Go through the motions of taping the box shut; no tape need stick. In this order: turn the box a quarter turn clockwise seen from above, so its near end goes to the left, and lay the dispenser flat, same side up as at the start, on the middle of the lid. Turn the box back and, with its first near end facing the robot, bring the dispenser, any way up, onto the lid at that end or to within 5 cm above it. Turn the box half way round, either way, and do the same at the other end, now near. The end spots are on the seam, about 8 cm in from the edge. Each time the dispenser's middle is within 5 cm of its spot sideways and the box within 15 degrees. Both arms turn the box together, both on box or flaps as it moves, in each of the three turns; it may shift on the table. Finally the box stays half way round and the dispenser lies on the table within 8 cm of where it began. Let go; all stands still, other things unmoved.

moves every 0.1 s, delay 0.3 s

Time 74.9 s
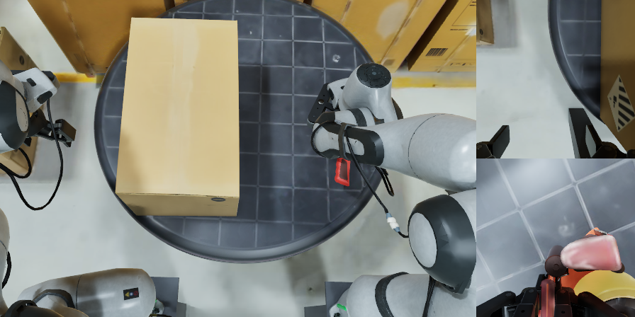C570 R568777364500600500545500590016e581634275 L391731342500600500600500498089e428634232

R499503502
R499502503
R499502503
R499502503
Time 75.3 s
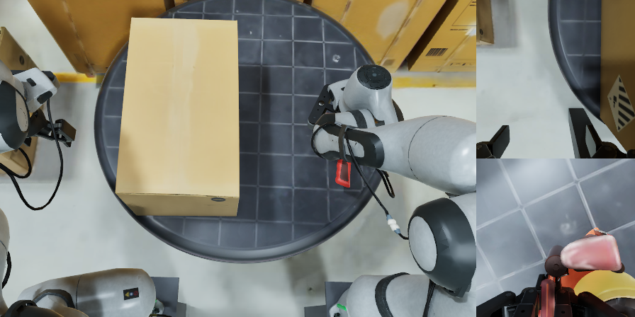C570 R568777363500600500545500589016e581634274 L391731342500600500600500498089e428634232

R499502503
R499502503
R494495502
R488488500
R473470496
R461453492499501499490
R451435487
R447424484501503498490
R447420482502504498490
R449420481502504498490
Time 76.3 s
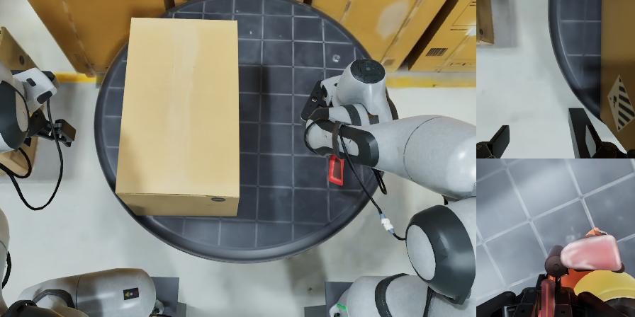C570 R560772363498600499544502590016e579633271 L391731342500600500600500498089e428634232

R450424481501504498490
R450427483501505498490
R447431484501505498490
R445434485500506498490
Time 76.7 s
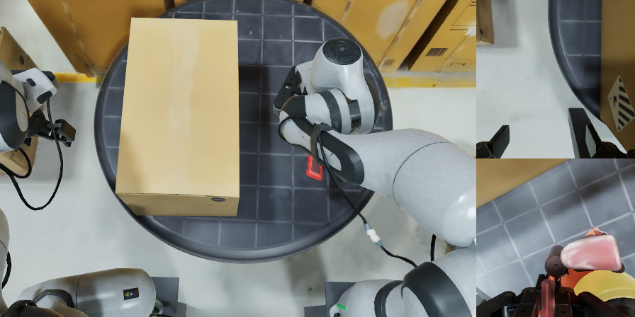C570 R542749360498600499544501590016e575631257 L391731342500600500600500498089e428634232

R442444485500506498490
R440452486500506499490
R437471486500506499490
R433486487499506499490
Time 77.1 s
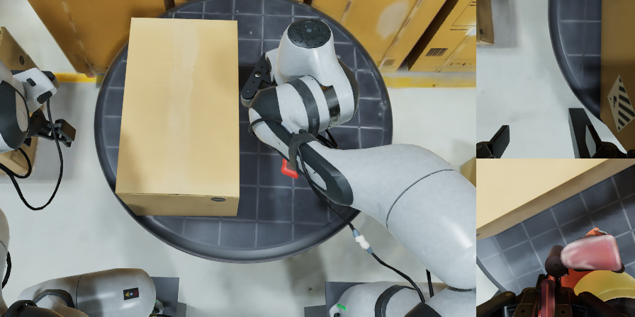C570 R524729354499600500545500589016e573631249 L391731342500600500600500498089e428634232

R426499487498506499490
R420506489498506498490
R418509491499506498490
R416509494499506498490
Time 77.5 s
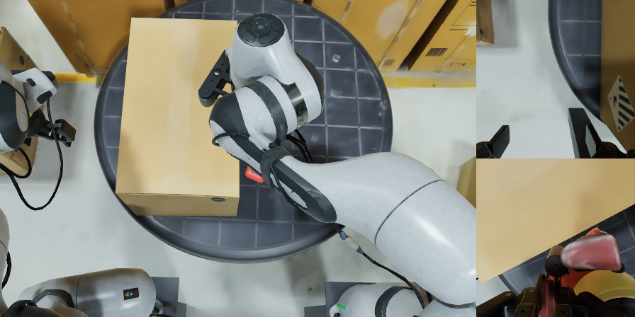C570 R503720348498600502547499588016e571631250 L391731342500600500600500498089e428634232

R416508496499506498490
R416507497500506499490
R430508500499505499490
R444509503499505498490
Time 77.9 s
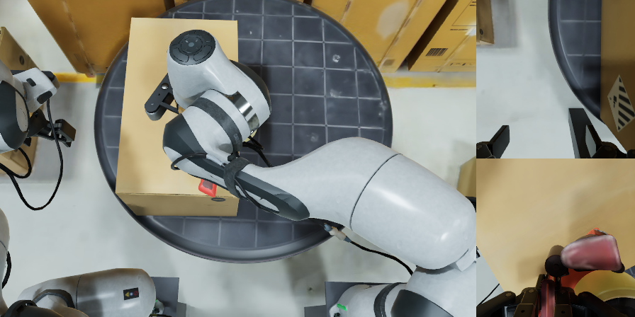C570 R478722341499600500549500587016e568633263 L391731342500600500600500498089e428634232

R468513508500505498490
R485516512501505497490
R496512514502504497490
R500505514503504497490
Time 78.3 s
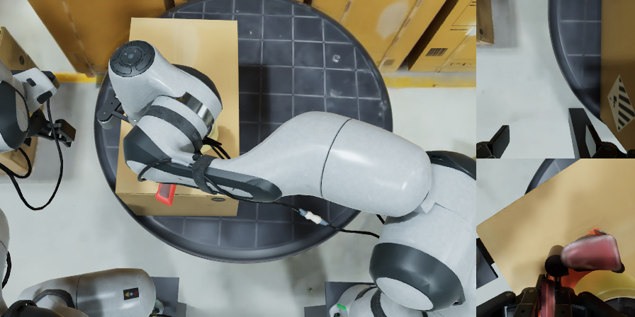C570 R457725337498600499551502586016e562638278 L391731342500600500600500498089e428634232

R500500513504504498490
R499497512504504498490
R499497511504503498490
R500498511504503498490
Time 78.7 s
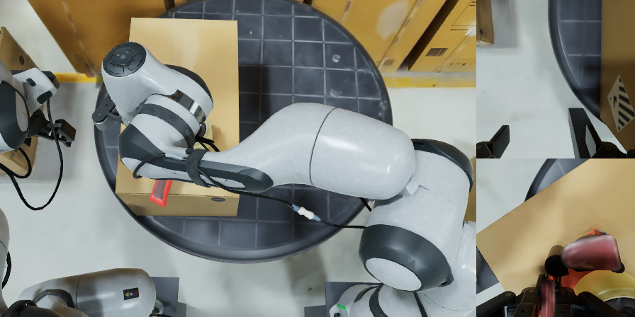C570 R455729338499600496551504586016e559641283 L391731342500600500600500498089e428634232

R500499508503503498490
R500500505
R500501502
hold
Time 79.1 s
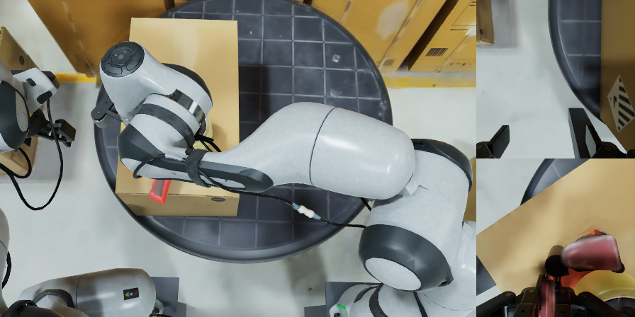C570 R454728340499600499553501585016e559641283 L391731342500600500600500498089e428634232

hold
hold
hold
hold
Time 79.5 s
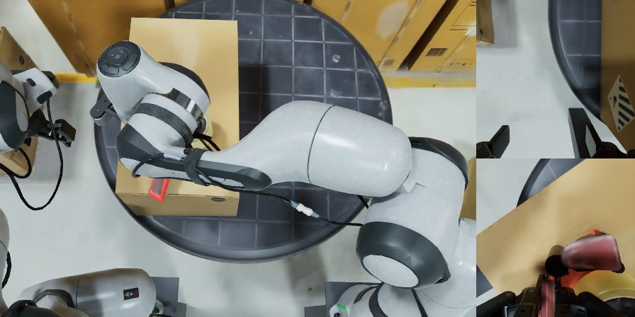C570 R454729340500600500554500584016e559641284 L391731342500600500600500498089e428634232

hold
R508494503
R515488506
R536481514
R556475520
R576474525
R590478525
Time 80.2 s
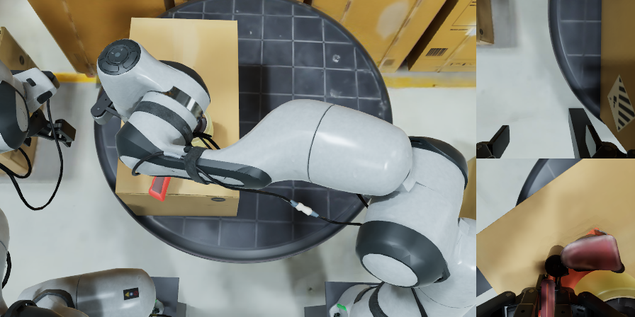C570 R455728341501600500554500584016e558641284 L391731342500600500600500498089e428634232

R597486524
R598493522
R596499521
R593503521
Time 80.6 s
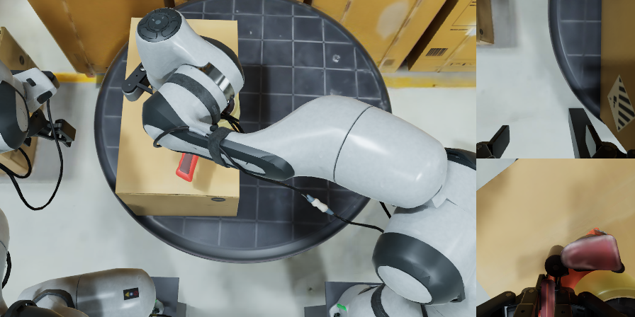C570 R474721351501600499554500584016e565637277 L391731342500600500600500498089e428634232

R589511522
R586518523501499504490
R578534522502499504490
R572547520502499504490
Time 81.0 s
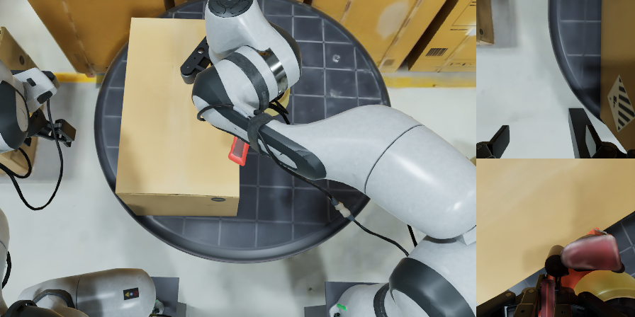C570 R502720360503600499554499584016e571633266 L391731342500600500600500498089e428634232

R557564514502500504490
R546575509501500504490
R532584505501499503490
R523590504501498503490
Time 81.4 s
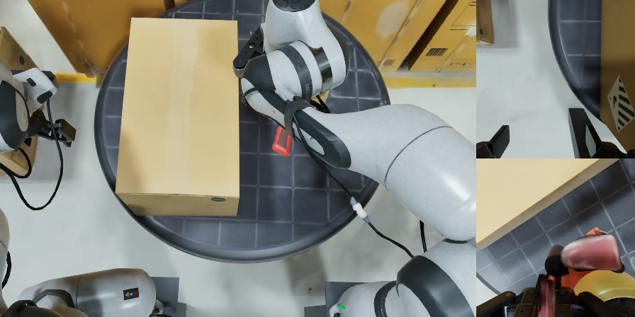C570 R526729368503600499554500584016e574632264 L391731342500600500600500498089e428634232

R518592505
R517593506
R515580506
R513567505
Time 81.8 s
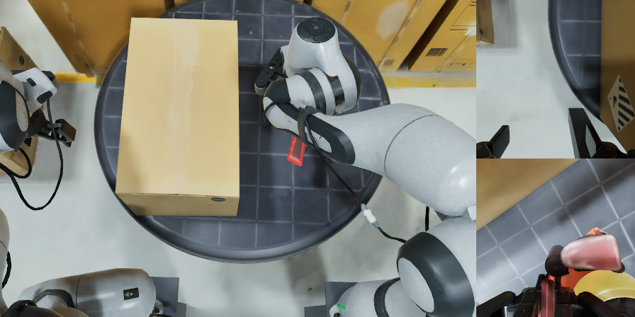C570 R536753369501600499554500584016e575633270 L391731342500600500600500498089e428634232

R509550503
R506536502502502501490
R504524500503502500490
R503516500503502500490
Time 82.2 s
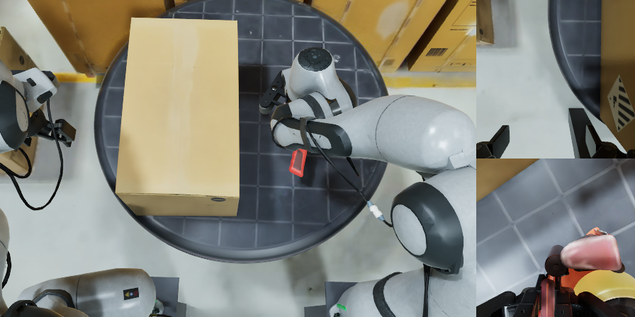C570 R539777370501600498552502585016e577638285 L391731342500600500600500498089e428634232

R502511500503502501490
R502509499
R503506499
R503505499
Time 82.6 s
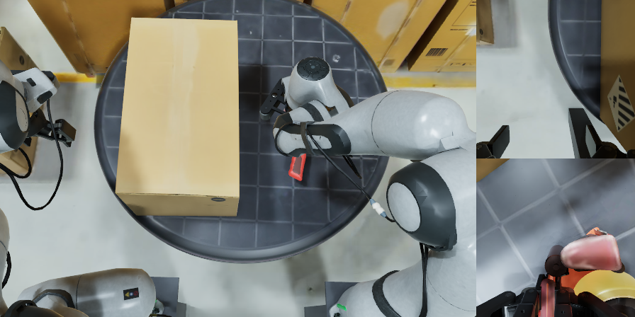C570 R540786371501600498553501585016e578641292 L391731342500600500600500498089e428634232

R503503499
R503502499
R503501499
R503501499
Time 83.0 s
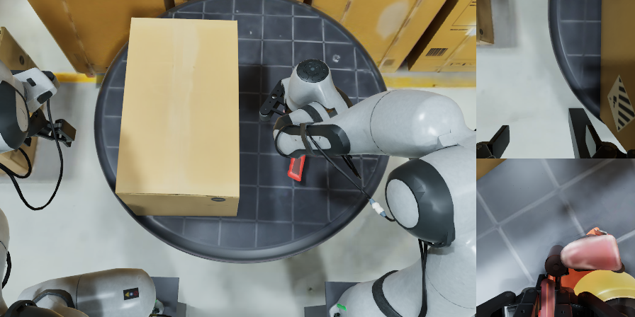C570 R540787371500600498553501585016e578642293 L391731342500600500600500498089e428634232

R504502497
R504502496
R503501496
R502499497
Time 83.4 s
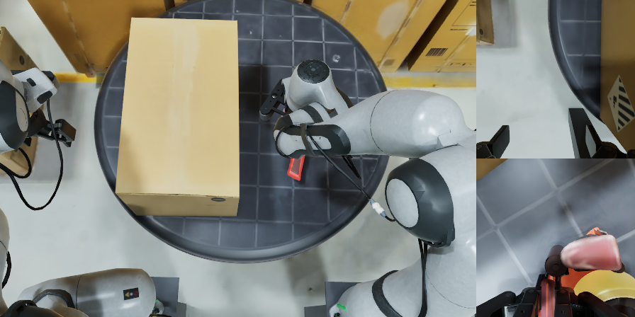C570 R540787372500600499554501584016e578642293 L391731342500600500600500498089e428634232

R501497499
R501497499
R501497499
R501497499500500499516
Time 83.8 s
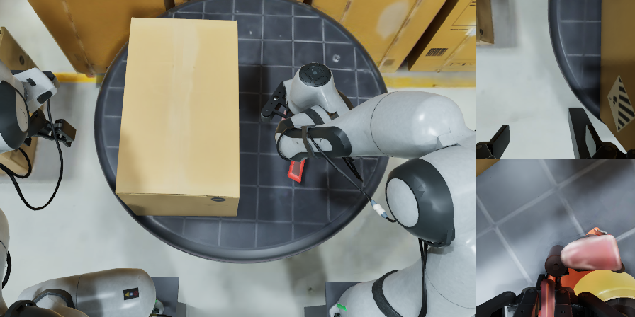C570 R540788371500600500554500584016e578642293 L391731342500600500600500498089e428634232

R501497499500500499516
R501497499500500499516
R501498498499500500508
R501495495
R501491494
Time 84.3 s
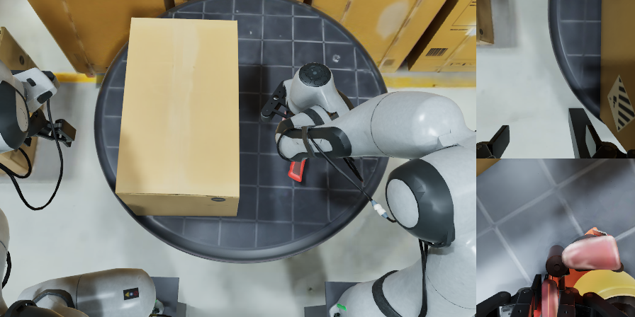C570 R540788371500600501554499584028e578642293 L391731342500600500600500498089e428634232

R500476495
R499463495
R502451496498499501522
R506445497498498502522
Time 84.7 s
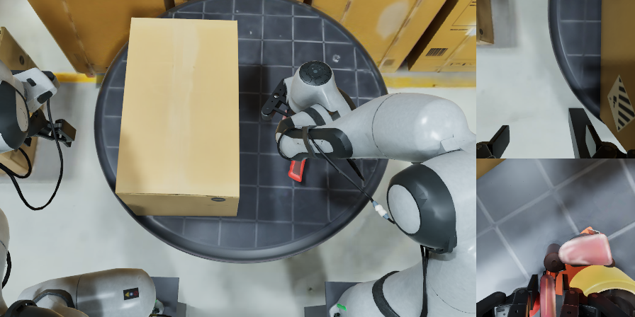C570 R541785372501600502554498584032e578641291 L391731342500600500600500498089e428634232

R510443497497498502540
R512444497497498502531
R509455498497498503535
R505466499497498503524
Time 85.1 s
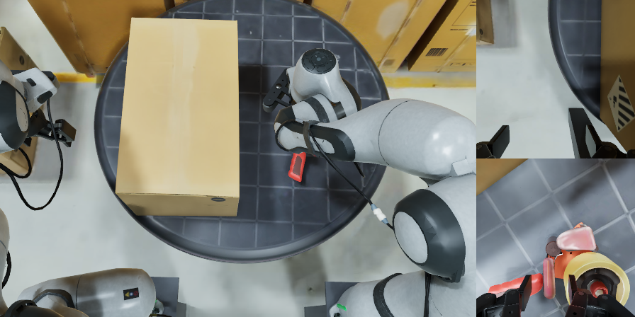C570 R542771371502600502555497583051e577636280 L391731342500600500600500498089e428634232

R500482499496498504510
R497494500496498504500
R495502501496498504500
R494504501496498504500
